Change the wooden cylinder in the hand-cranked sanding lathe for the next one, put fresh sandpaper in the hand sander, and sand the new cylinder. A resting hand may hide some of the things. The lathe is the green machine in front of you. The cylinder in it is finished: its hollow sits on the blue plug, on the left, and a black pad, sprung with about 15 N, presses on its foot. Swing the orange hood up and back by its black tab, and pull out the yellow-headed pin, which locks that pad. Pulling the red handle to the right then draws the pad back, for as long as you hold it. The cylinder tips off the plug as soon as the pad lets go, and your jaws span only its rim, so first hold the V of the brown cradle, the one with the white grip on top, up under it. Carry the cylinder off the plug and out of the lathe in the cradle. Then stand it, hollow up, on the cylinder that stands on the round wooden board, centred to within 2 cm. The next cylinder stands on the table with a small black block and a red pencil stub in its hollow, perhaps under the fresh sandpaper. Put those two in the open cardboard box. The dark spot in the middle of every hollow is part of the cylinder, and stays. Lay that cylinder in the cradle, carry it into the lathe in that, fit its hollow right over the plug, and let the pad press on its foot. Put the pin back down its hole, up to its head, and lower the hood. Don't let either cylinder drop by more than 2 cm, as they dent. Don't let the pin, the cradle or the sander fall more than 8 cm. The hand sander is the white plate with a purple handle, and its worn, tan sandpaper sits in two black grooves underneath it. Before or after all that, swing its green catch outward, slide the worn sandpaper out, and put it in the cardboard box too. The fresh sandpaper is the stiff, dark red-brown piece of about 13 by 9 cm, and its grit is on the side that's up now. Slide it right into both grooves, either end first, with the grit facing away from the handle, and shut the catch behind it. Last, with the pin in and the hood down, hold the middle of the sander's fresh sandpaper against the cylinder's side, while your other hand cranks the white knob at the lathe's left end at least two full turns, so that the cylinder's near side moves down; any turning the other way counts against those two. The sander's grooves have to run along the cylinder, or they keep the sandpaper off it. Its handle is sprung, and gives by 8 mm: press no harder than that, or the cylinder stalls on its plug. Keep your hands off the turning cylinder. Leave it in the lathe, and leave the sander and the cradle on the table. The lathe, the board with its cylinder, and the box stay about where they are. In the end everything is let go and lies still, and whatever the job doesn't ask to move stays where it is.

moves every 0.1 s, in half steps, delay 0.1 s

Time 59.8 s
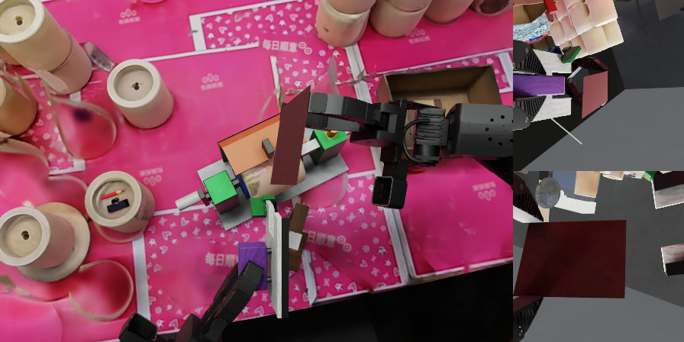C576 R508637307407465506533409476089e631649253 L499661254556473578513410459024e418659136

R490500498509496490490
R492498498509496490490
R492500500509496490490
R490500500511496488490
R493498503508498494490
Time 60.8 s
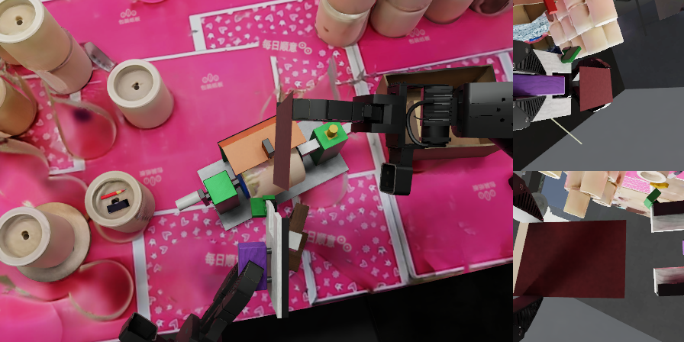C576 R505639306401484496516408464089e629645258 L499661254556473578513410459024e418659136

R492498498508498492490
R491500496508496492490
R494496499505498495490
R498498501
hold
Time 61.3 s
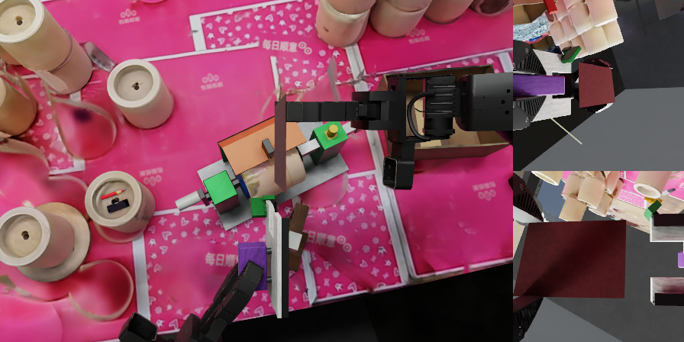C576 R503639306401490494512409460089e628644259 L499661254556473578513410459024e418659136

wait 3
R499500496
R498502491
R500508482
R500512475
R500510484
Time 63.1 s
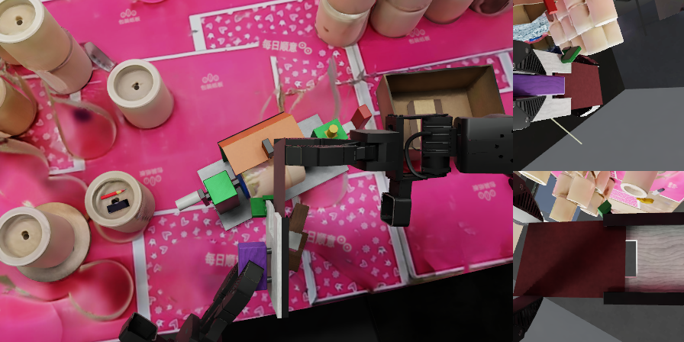C576 R503645291401489494512409460089e635642252 L499661254556473578513410459024e418659136

R502512476
R502512476
R500510482
R500508482
R500508482
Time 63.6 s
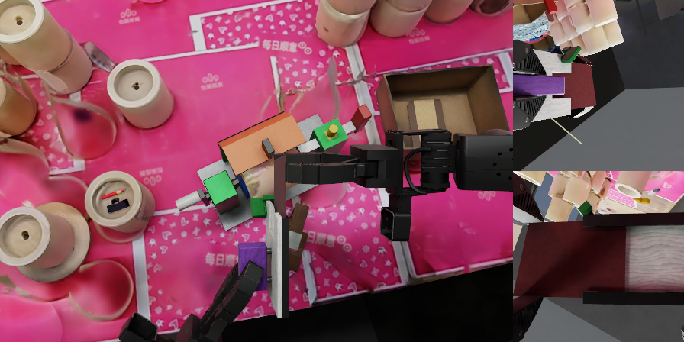C576 R503648286401489494512409460089e638640249 L499661254556473578513410459024e418659136

R500508482
R501508486
R501508486
R501508488
R499508487
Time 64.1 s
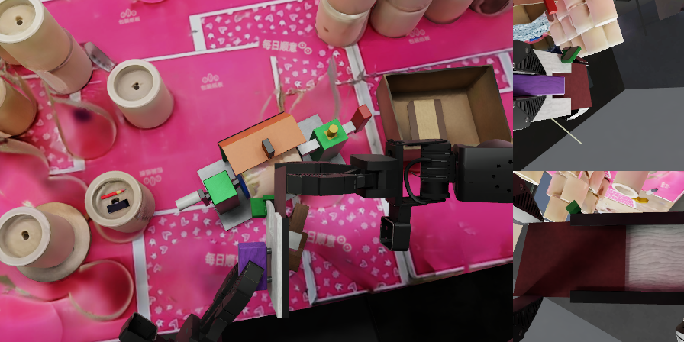C576 R504649283401489494512409460089e639639248 L499661254556473578513410459024e418659136

R501508488
R500506490
R500506490
R500506490
R500506490
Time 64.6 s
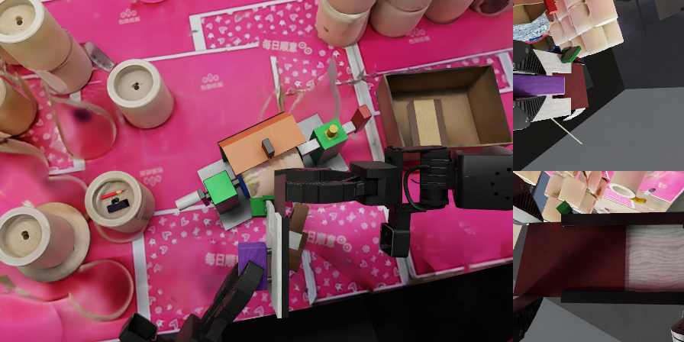C576 R504650280401489494512409460089e640638247 L499661254556473578513410459024e418659136

R500506490
R500506490
R500506490
R499506494
R501506494
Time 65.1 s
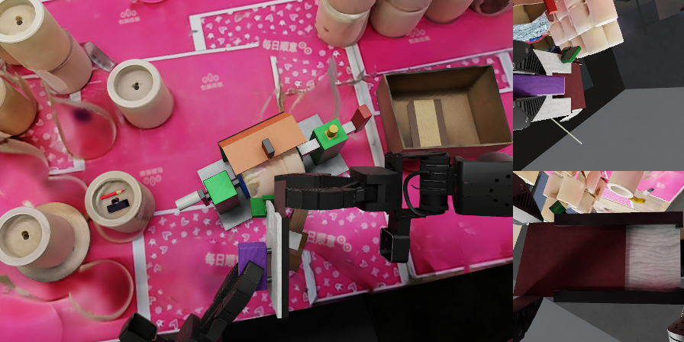C576 R504651278401489494512409460089e640638246 L499661254556473578513410459024e418659136

R500506492
R500506490
R500506492
R501504496
R500504498
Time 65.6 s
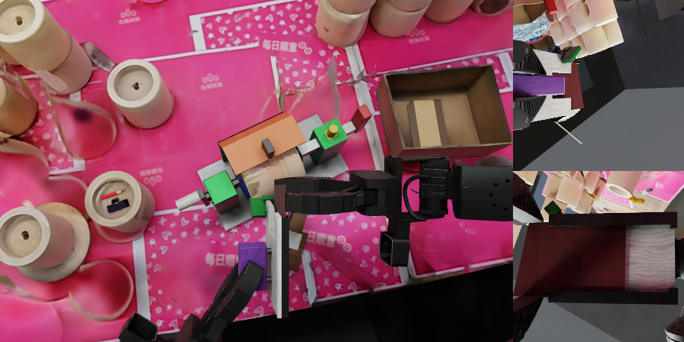C576 R504651277401489494512409460089e641637246 L499661254556473578513410459024e418659136

hold
hold
R500502498500500500517
R500502498500500500517
R500502500500500500514
R500500500500500500506
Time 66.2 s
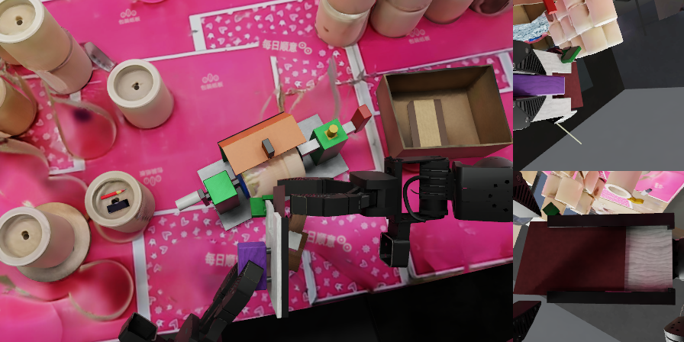C576 R504652277401489494512409460101e641637246 L499661254556473578513410459024e418659136

hold
hold
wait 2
R505498505
R510496511
R514494520500500500490
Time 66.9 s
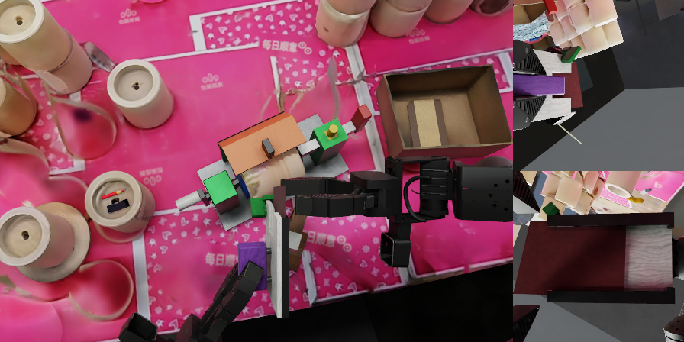C576 R505652277401489494512409460105e641637246 L499661254556473578513410459024e418659136

R514492526500500500490
R511492525500500500492
R506490526502500500475
R504486528501500502478
R503486523501500502483
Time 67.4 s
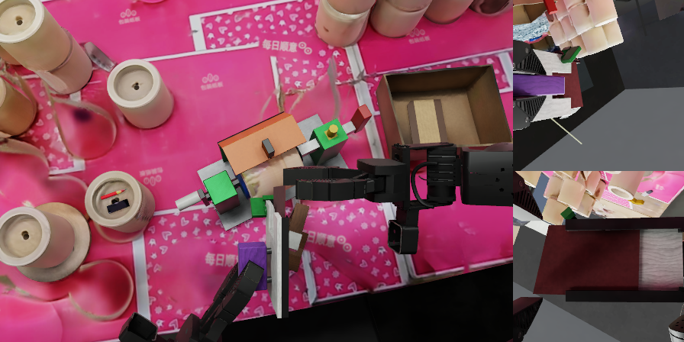C576 R507650283401489493512409461080e640637247 L499661254556473578513410459024e418659136

R503486523501500502471
R502486527500498502477
R501488523500500502483
R498488518502500500473
R496490516502500500477
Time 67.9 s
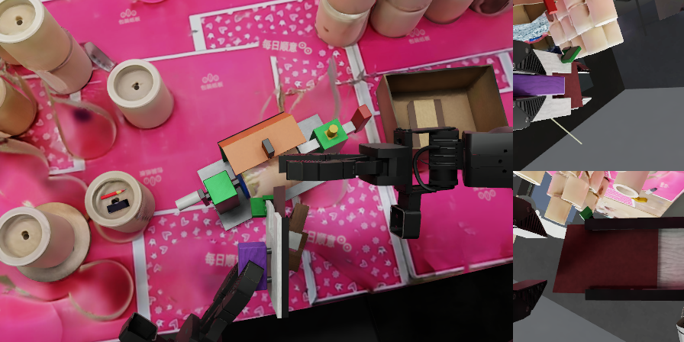C576 R507648287401489492513409461048e638639249 L499661254556473578513410459024e418659136

R493492511501500502463
R491496502500500502473
R492502490500500500472
R494504482500500500484
R498510475500500500493
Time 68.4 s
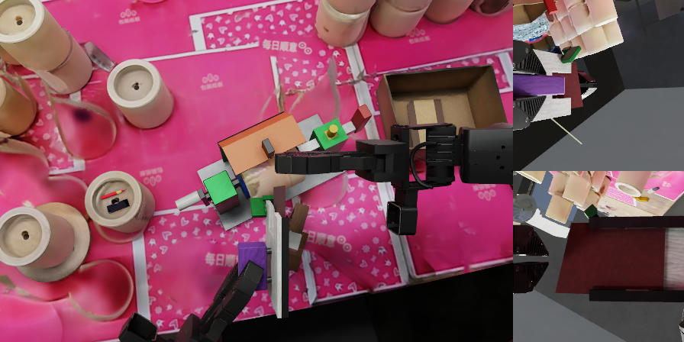C576 R506647287401488492514409460000e638640249 L499661254556473578513410459024e418659136

R500514473
R500514473
R500512473
R500512473
R500512475
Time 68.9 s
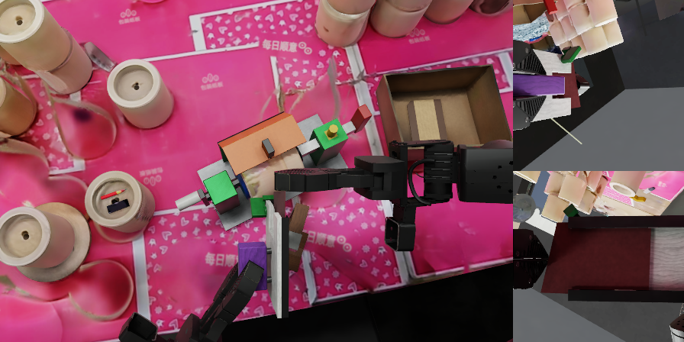C576 R506650282401488493514409460000e640638247 L499661254556473578513410459024e418659136

R500512475
R502512474
R502512474
R501510478
R501508480
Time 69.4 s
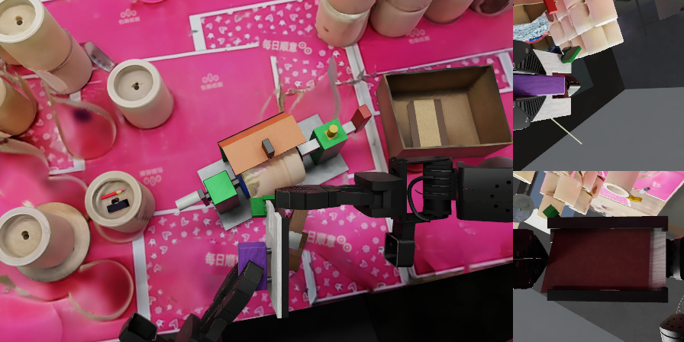C576 R506653275401488493514409460000e641636245 L499661254556473578513410459024e418659136

R500508482
R501506488
R500504492
R499504494
R499502494
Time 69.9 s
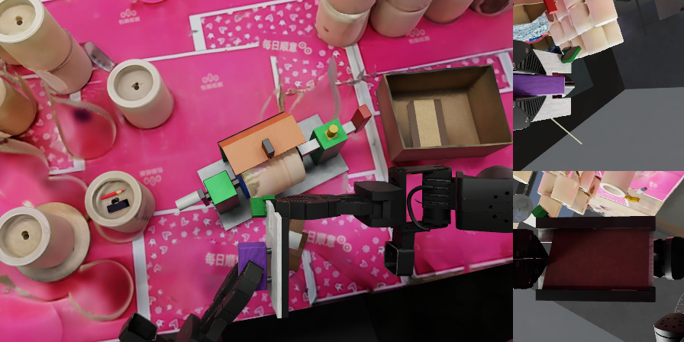C576 R506654273401488493514409460000e642635244 L499661254556473578513410459024e418659136

hold
R504500501
R507498504
R507500504
R508500508
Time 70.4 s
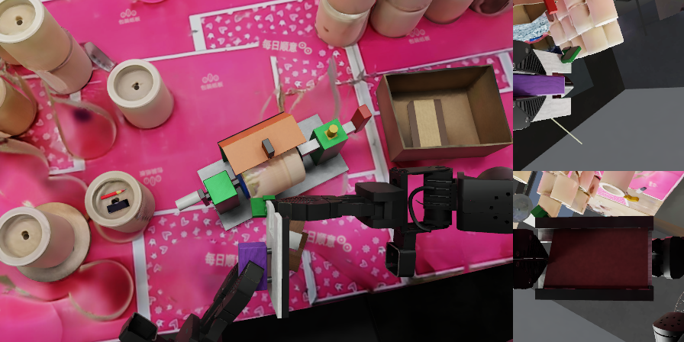C576 R507654272401488492514409460000e643634244 L499661254556473578513410459024e418659136

R508498508
R508498508
R508498508
R508500508
R506498508
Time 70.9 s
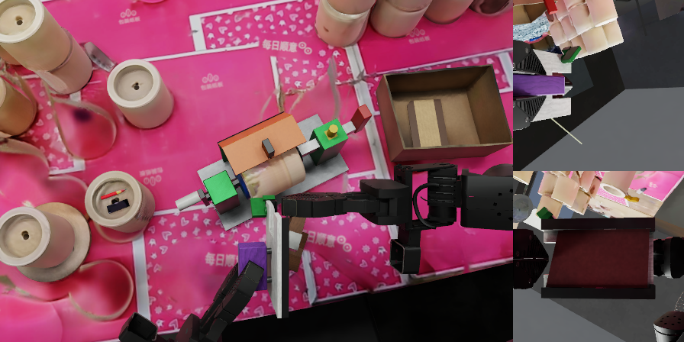C576 R509654274401488492514409460000e643632244 L499661254556473578513410459024e418659136

R506498508
R508498508
R506498508
R504498507
R506498508
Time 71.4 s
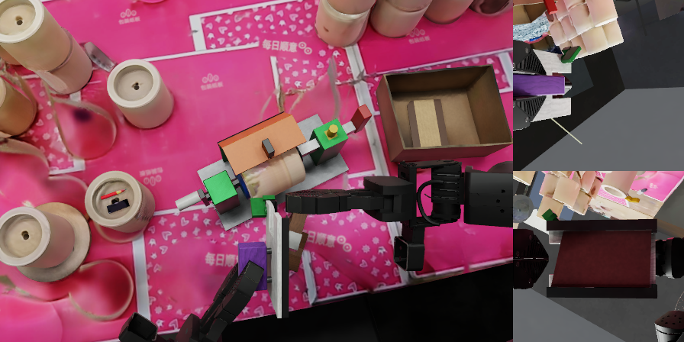C576 R510654275401488492514409460000e643631244 L499661254556473578513410459024e418659136

R508498508
R506498508
R503498505
R501498504
hold
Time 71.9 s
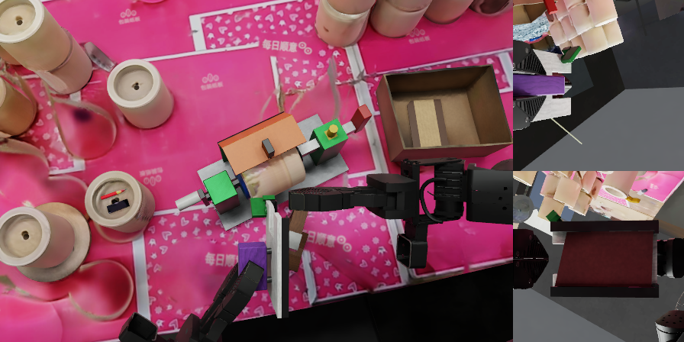C576 R511653276401488492514409460000e643631244 L499661254556473578513410459024e418659136

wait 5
R499510498
R497520493
R498528491
R498530491
R497532493
R496532493
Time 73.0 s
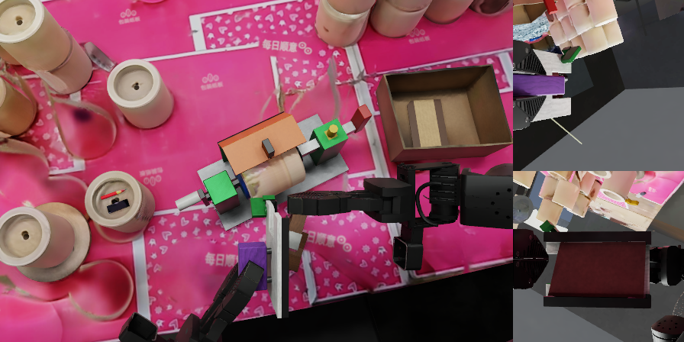C576 R511659274401488492514410460000e643634243 L499661254556473578513410459024e418659136

R496528493
R498528491
R498530491
R496532491
R496530491
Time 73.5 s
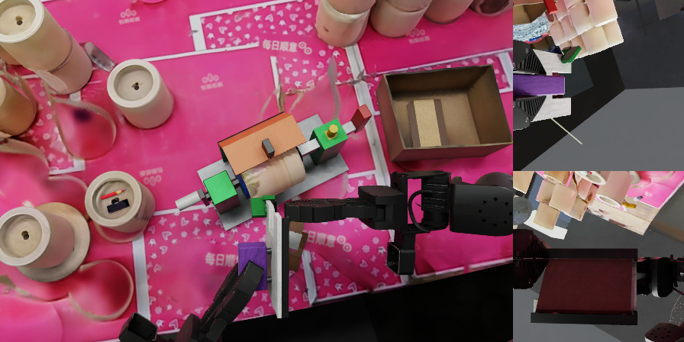C576 R510666273401488492514410460000e642639243 L499661254556473578513410459024e418659136

R496530491
R497522495
R491520494
R483520492
R479524491
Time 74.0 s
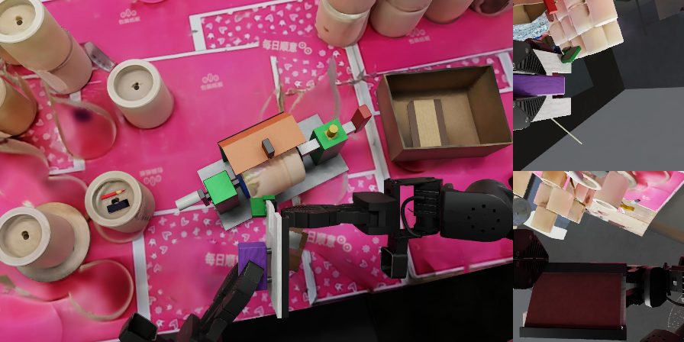C576 R509671271401488492514409460000e640643242 L499661254556473578513410459024e418659136

R489514495
R485502503
R479494510
R484492507
R495490513
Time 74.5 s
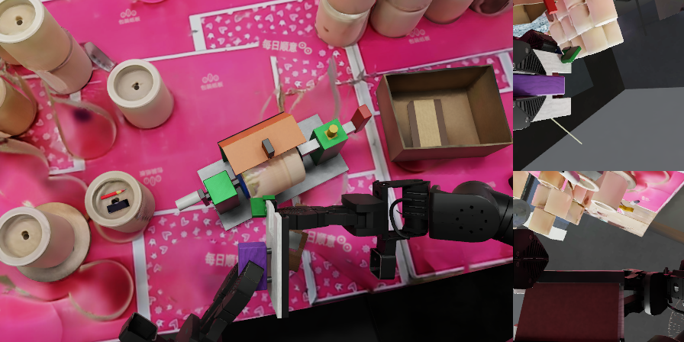C576 R504673272401488492514409460000e638647243 L499661254556473578513410459024e418659136

R499488522
R499488522
R497488520
R498486526
R500486527
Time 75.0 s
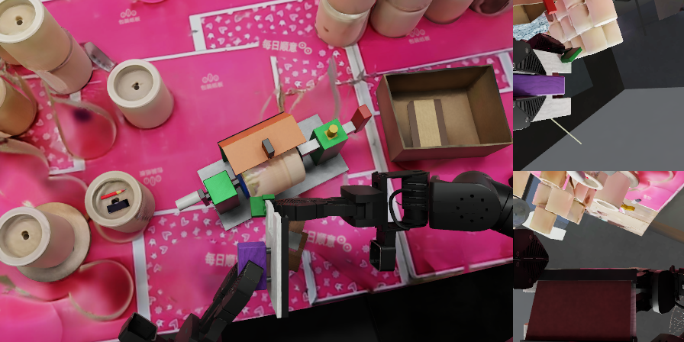C576 R504670275401488491514409461000e637648245 L499661254556473578513410459024e418659136

R500484527
R501480531
R501478533
R498484516
R500492502
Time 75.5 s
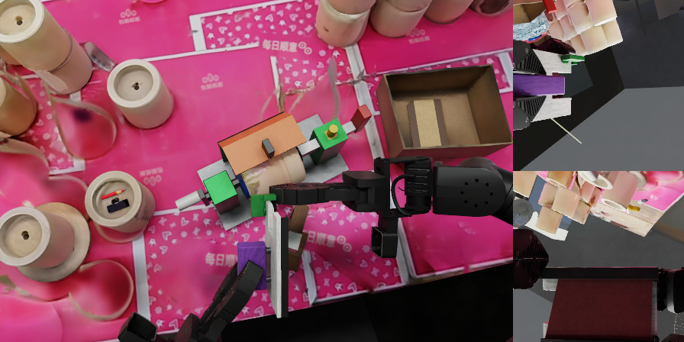C576 R505667281401489493513409460000e636648246 L499661254556473578513410459024e418659136

R498494500
R500498502
R501502506
R506506510
R512508509
R514512509
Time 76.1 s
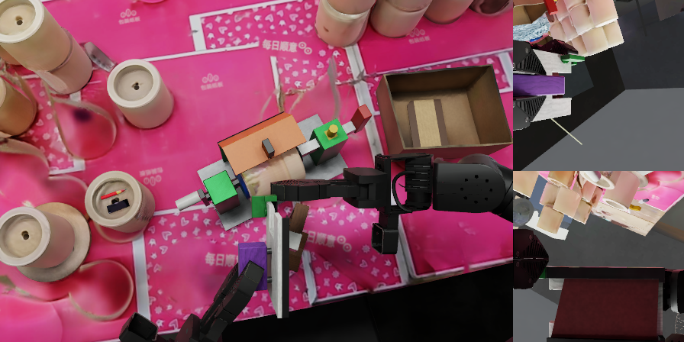C576 R506668282401488493514409460000e636648247 L499661254556473578513409460024e418659136

R512512509
R513510505
R514508503
R514508501
R512506501
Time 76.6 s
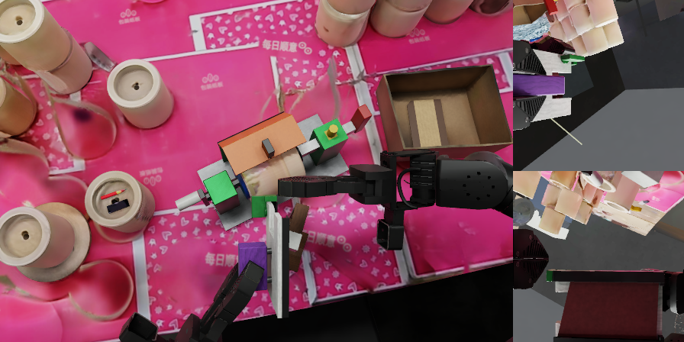C576 R508669284401488492514409460000e636647246 L499661254556473578513409460024e418659136

R512506503
R512506503
R510506502
R510504500
R510504500
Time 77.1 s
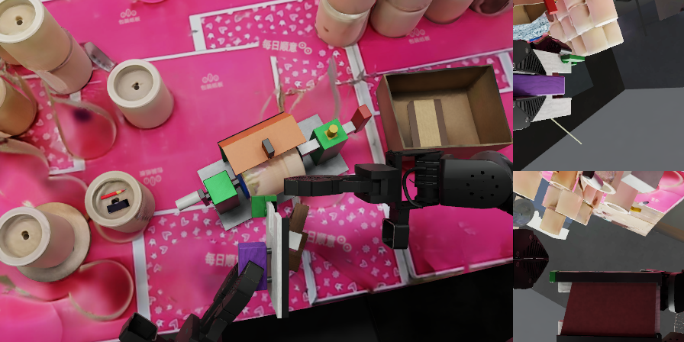C576 R511669284401488492514409460000e637646246 L499661254556473578513410459024e418659136

R510506502
R508506502
R508504502
R510504500
R510504500
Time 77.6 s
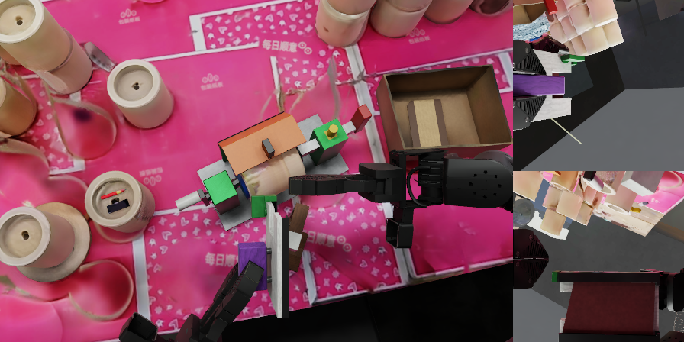C576 R513670285401488492514409460000e638645246 L499661254556473578513410459024e418659136

R510506502
R508504502
R506504501
R502504499
R502504499
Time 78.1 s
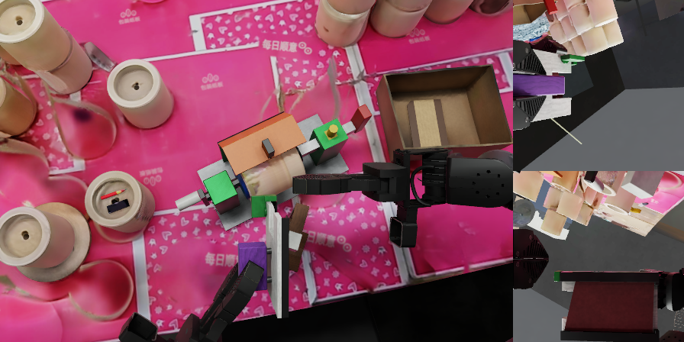C576 R515670285401488492514409460000e638644245 L499661254556473578513410459024e416658138

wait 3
L494508501501504504490
L490516500504506509490
L478536499508510520490
L467552499510514527490
L459562501511516531490
L455566500513516532490
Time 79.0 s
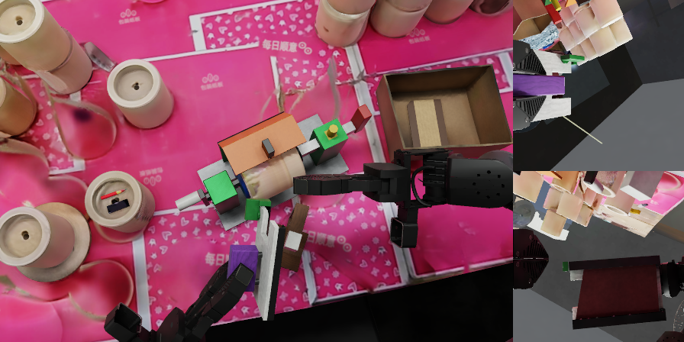C576 R515670285401488493514409460000e639643245 L494668253567477571522415452024e409654143

L455566500513518534490
L454568502513518534490
L454564502515516534490
L452566501513516534490
L452564501513516532490
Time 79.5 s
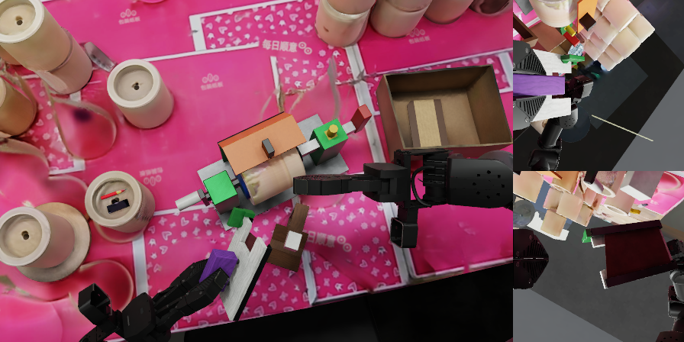C576 R515670285401488493514409460000e639643245 L483685252583492555536433435024e399647153

L452564503513516532490
L452564503513516532490
L452566503513516532490
L450566503513514532490
L450562503513514532490
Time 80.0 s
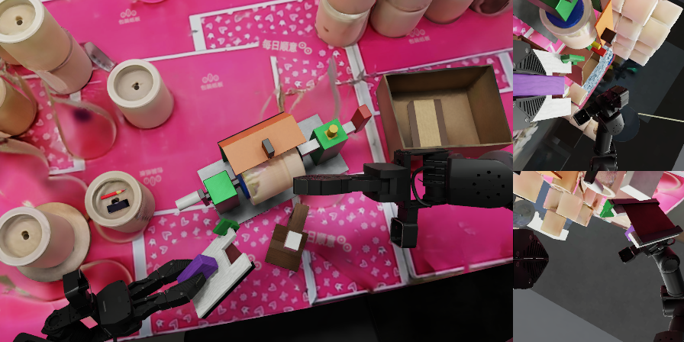C576 R515670285401488493514409460000e639643245 L472701251591511540540453421024e397648159

L452562503513514532490
L454562504513516532490
L452562503512516529490
L452560505514514530490
L454560506514514530490
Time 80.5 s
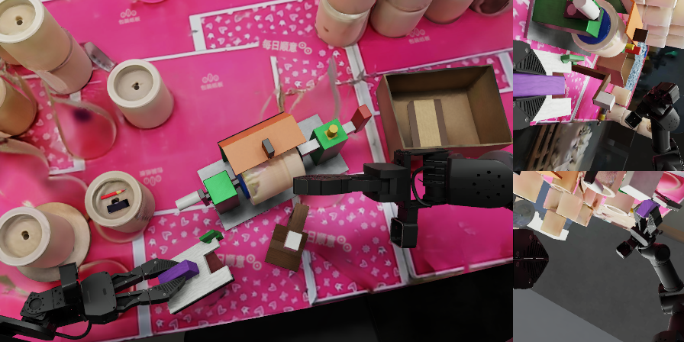C576 R515670285401488493514409460000e639643245 L461716250590533528537476410024e397652163

L454558504514514530490
L454558504514514528490
L456558504512514527490
L474536506507506516490
L482530506506504510490
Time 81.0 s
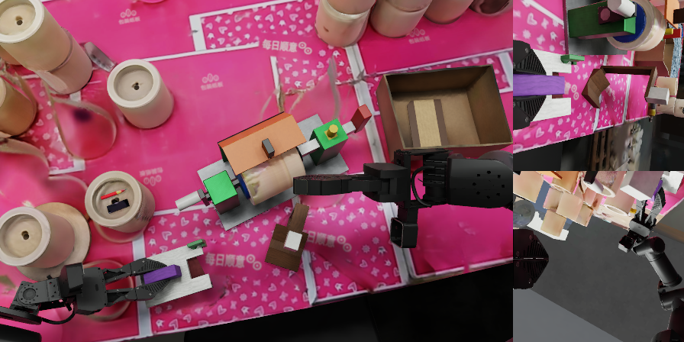C576 R515670285401488493514409460000e639643245 L451730250583551521528493404024e399657167

L484540500506506512490
L485538501504504509490
L489530504503502505490
L493528503
L496524501501500502490
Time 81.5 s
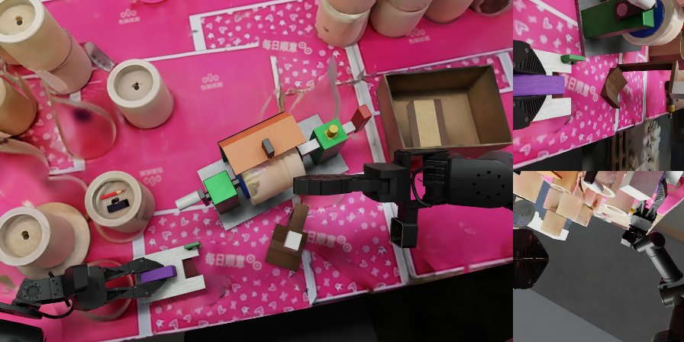C576 R515670285401488493514409460000e639643245 L448738250580556519524499403024e401661169

L498520501
L500516502
L500514502
L498512501
L500512502
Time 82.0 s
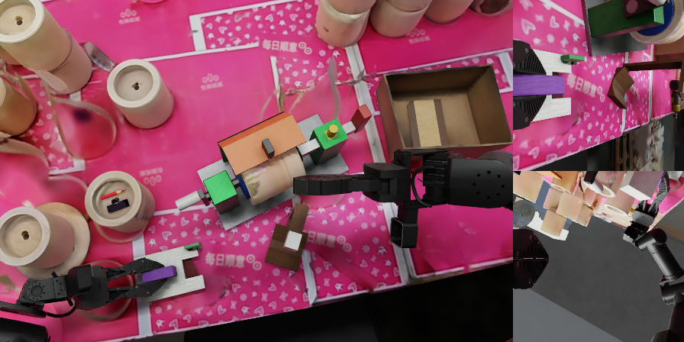C576 R515670285401488493514409460000e639643245 L447741250580557519523500403024e403664170

L500512500
L502512500
L500508500
L500506498
L500504498
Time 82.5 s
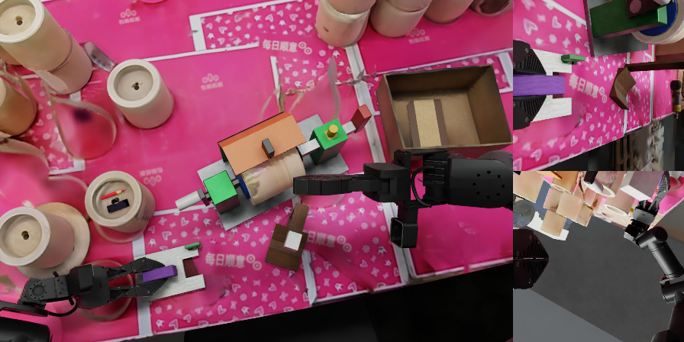C576 R515670285401488493514409460000e639643245 L447743250580557519523500403024e404665171

L500504498
L500506498
L500506498
L500504498
L500504498
L500506498
L500506498
L500504498
L500504498
L500506498
L500506498
L500504498
L500506498
L500506498
L500504498
L500506498
L500506498
L500504498
L500506498
L500506498
L500506498
L500506498
L500506498498498501532
L500504498498500501532
L500500498500500500528
L500500500500500500512
hold
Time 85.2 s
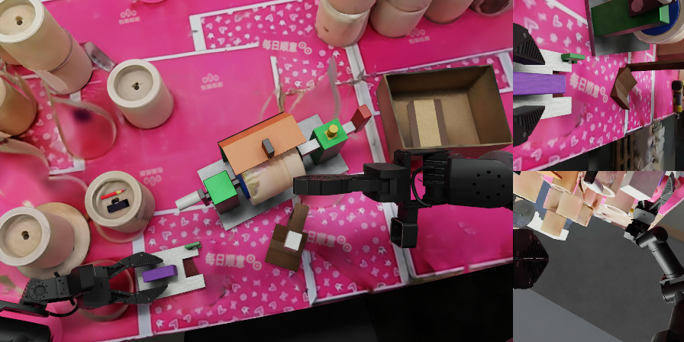C576 R515670285401488493514409460000e639643245 L447743250580557519524500403052e404665170

hold
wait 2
L488490497
L477478495
L461452491
L455430490
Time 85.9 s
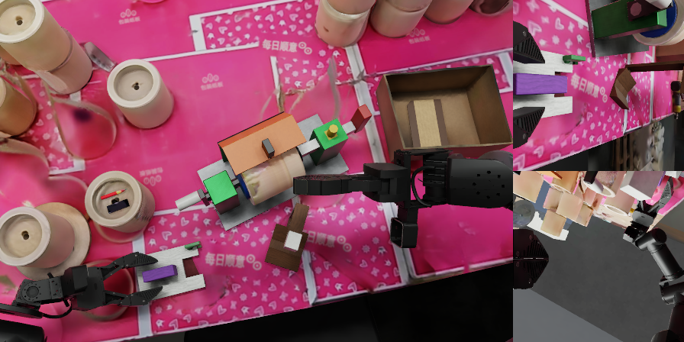C576 R515670285401488493514409460000e639643245 L443738249580557519524499403054e401661170

L465440492
L483458492
L495480495
L498494500
hold
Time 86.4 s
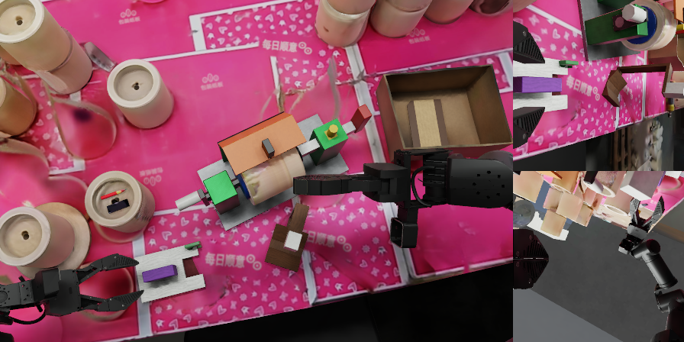C576 R515670285401488493514409460000e639643245 L438729248580557519524499403054e396652168

hold
R500502500497500495514
R500506498494500490506
R501510494488496483506
R500512492481494477500
R501512494477494474505
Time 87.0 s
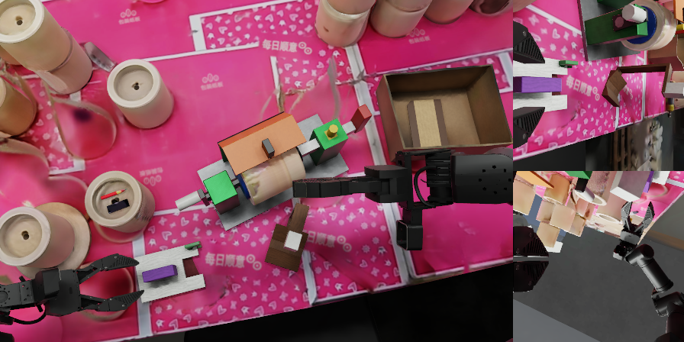C576 R515673284400497492505406467005e639641246 L438729248580557519524499403054e396652168

R503516495478494472505
R503516497478494472508
R503516497478494472506
R501514494478492472509
R501514494475492474506
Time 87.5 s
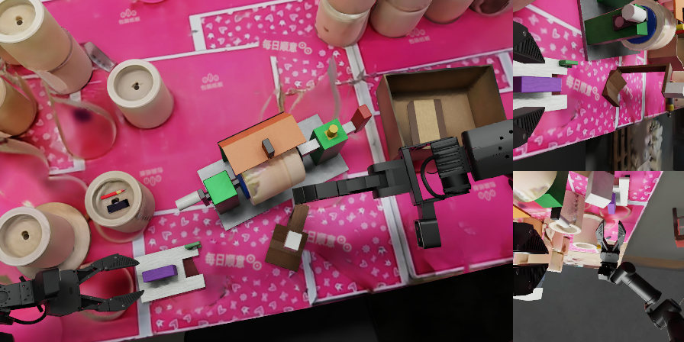C576 R516678281404521484481403488013e637640250 L438729248580557519524499403054e396653168

R499514496475494474508
R499516494478494472506
R500514492477492474509
R499514494475492474506
R497516493476494472508
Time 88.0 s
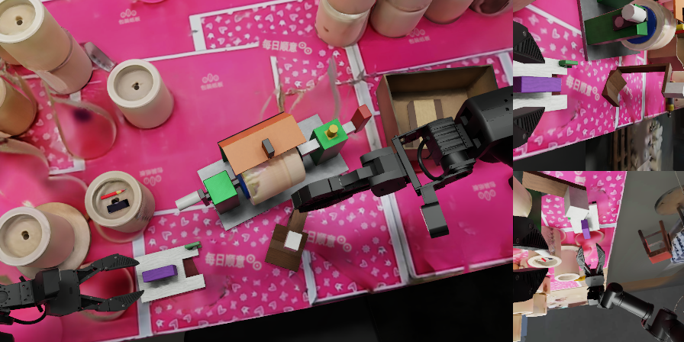C576 R517683279414542470454412510025e632642256 L438729248580557519524499403054e396653168

R498516491478494472506
R500518492477492474509
R500518492475492474506
R497518493476494472508
R498516491478494472506
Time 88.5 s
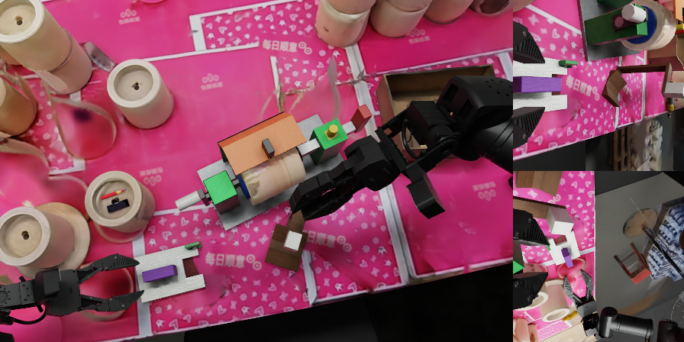C576 R517688276429554454432431524036e626643262 L438729248580557519524499403054e396653168

R498516491478492472508
R500516492475492474506
R497508495485496484500
R497508497487498485506
R499510494484496480505
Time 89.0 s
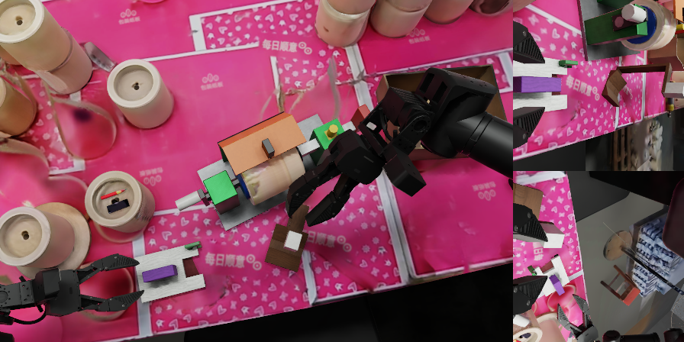C576 R518692274443558441418451531044e620644267 L438729248580557519524499403054e396653168

R497510493485494484500
R497508495487496485506
R499510496488496483505
R499508496487496485500
R497506497490498489500
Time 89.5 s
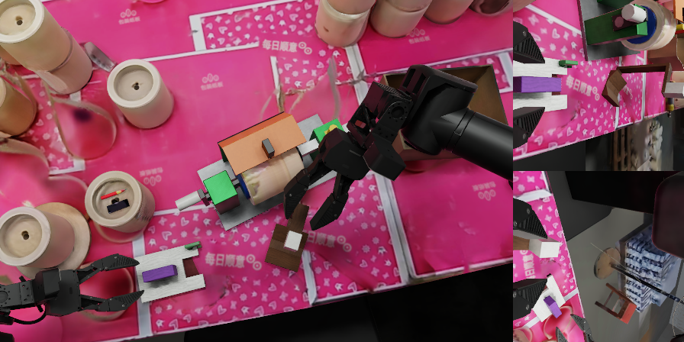C576 R519694272454558433411467532051e616644270 L438729248580557519524499403054e396653168

R499506498490498489505
R499506498488496489505
R497506497489496487500
R497506497491496488500e479488518
R499504498492498490500e484486517
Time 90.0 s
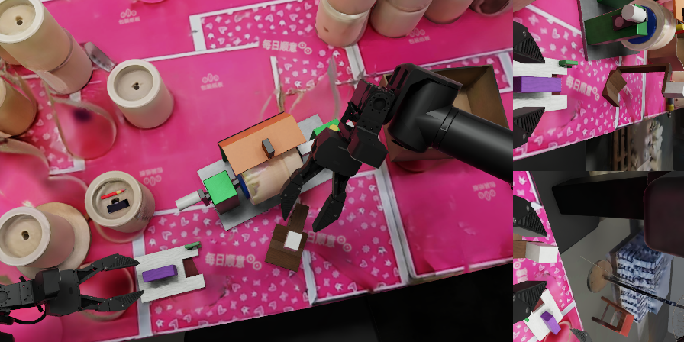C576 R519696271463555425407482533056e611645273 L438729248580557519524499403054e396653168

R500506498492498490505
R500506498491496488505
R499508498491496488500
R497506497490498489500
R499504498492498492500
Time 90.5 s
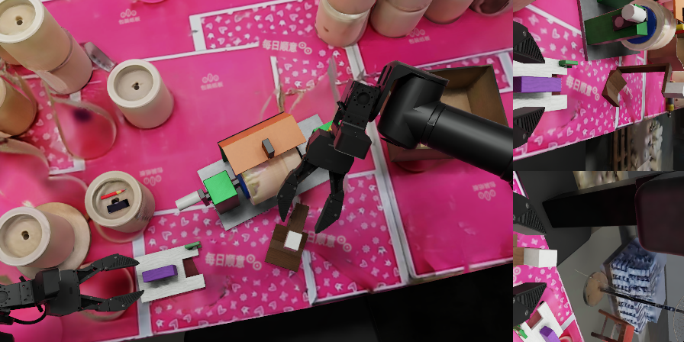C576 R519698270470552420405494532061e607644276 L438729248580557519524499403054e396653168

R499504498494498492500e482484514
R499504498494498490500e479480518
R500504500497498493500
hold
hold
